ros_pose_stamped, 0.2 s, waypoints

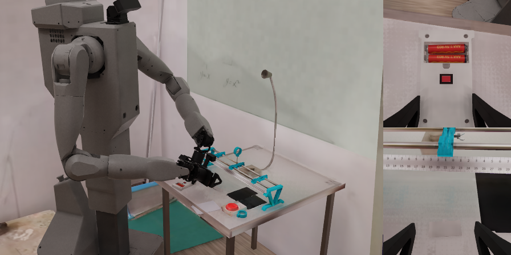R 516 66 63, 44 75 -50, 85 -53 -5, 64. L 377 101 19, -23 -46 -86, -89 46 -1, 55. Camera 994 -1602 950, -31 89 -34, 94 33 0
right_pose: {position: {x: 0.5164, y: 0.0660, z: 0.0634}, orientation: {x: -0.763, y: -0.408, z: -0.427, w: 0.262}}
right_gripper: {position: 0.0639}
left_pose: {position: {x: 0.3774, y: 0.1008, z: 0.0191}, orientation: {x: 0.501, y: -0.823, z: 0.142, w: 0.226}}
left_gripper: {position: 0.0545}

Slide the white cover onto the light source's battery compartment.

right_pose: {position: {x: 0.5206, y: 0.0774, z: 0.0544}, orientation: {x: -0.754, y: -0.425, z: -0.421, w: 0.271}}
right_gripper: {position: 0.0652}
left_pose: {position: {x: 0.3774, y: 0.1007, z: 0.0191}, orientation: {x: 0.501, y: -0.823, z: 0.142, w: 0.226}}
left_gripper: {position: 0.0448}
